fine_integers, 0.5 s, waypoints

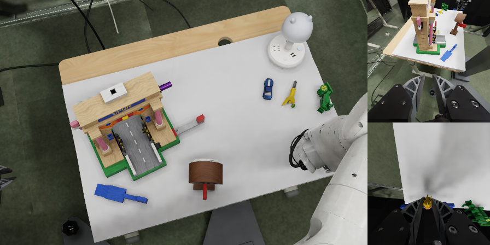R 266 -538 63, 9 -46 -88, 98 20 0, 17. L 391 328 222, 15 -61 -78, -97 -24 0, 17. Camera 83 -37 1230, 31 -8 -95, -26 -96 0
26568,-53841,6267,17335,21156,-4340,1712,39105,32805,22207,20706,-16202,7271,1697

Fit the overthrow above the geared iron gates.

31354,-38797,13152,22364,17999,1327,0,39104,32805,22207,20705,-16196,7257,1772
